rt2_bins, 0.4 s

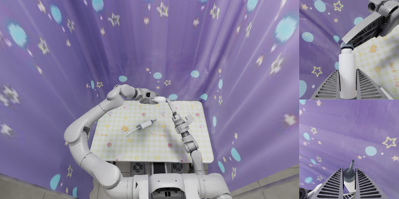R 567 -80 363, 86 38 33, 41 -13 -90, 30. L 596 0 352, 34 -62 -71, -83 15 -53, 43. Camera -117 48 1255, 62 1 -78, -2 -100 -3

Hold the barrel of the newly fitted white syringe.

0 128 130 128 120 124 126 255 128 128 128 128 128 128 255
